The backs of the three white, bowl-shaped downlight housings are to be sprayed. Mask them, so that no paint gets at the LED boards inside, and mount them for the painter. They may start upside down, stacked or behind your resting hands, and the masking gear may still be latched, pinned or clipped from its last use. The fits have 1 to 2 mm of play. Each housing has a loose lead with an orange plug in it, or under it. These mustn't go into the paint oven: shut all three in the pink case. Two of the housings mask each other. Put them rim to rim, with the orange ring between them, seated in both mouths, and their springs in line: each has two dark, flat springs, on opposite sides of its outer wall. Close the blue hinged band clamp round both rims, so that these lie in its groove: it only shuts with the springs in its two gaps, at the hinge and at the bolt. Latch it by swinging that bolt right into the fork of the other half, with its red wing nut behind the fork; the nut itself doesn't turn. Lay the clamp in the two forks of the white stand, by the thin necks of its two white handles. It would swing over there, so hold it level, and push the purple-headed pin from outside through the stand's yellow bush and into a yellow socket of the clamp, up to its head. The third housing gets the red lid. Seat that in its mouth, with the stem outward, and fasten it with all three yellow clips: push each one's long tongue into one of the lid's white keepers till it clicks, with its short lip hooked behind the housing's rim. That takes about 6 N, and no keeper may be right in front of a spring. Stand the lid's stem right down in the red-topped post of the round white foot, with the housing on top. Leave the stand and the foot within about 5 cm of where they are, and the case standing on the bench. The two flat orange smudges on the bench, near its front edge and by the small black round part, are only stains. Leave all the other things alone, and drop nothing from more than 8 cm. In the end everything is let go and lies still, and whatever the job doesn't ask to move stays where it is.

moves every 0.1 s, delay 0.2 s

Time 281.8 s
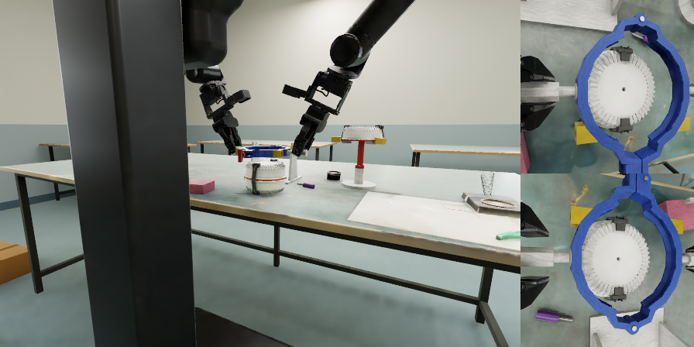C510 R529521451463590522549499587043e582406390 L480521481538590479450501413021e395420511

R499502500500501500460
R500500500500501500460
R500500500500500500467
R499500500500500500480
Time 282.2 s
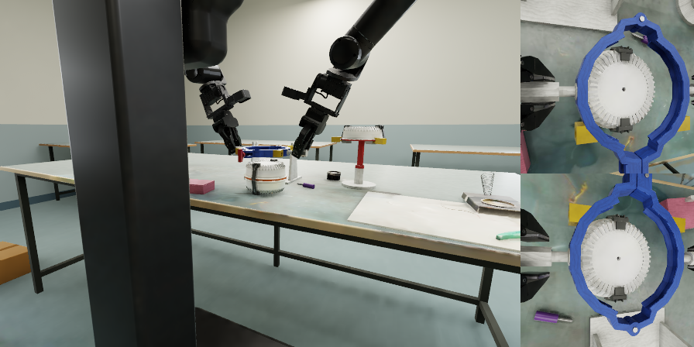C510 R529522451463590522550499587021e582407391 L480521481538590479450501413021e395419511

R499500500500500500480
R499500500500500500480
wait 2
R500499499
R500499499
R502499501500498500490 L500500503500503500490
R505499503500496500490 L500499507499505500490
R511499508500492500490 L500499515500509499490
R516499511500488500490 L500499520500512499490
